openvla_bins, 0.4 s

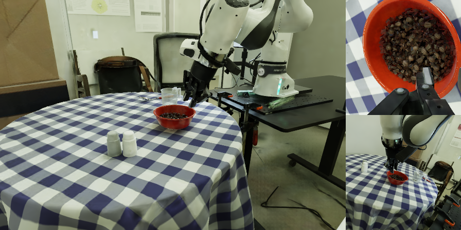R 56 -47 747, -27 68 68, 50 70 -51, 32. Camera 347, 0 -93 -37

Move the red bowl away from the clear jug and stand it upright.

128 129 127 129 128 127 91
